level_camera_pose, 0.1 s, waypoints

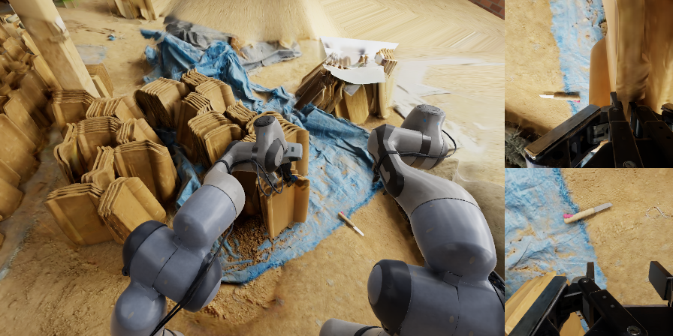R 475 731 540, 0 100 -1, 30 -1 -95, 60. L 142 789 603, 32 95 1, -55 17 82, 9. Camera 1113, -1 75 66, 100 1 0
R619683385500600499530499405060 L536697401532595501445517582009

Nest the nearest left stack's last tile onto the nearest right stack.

L535700404534594501447519582000
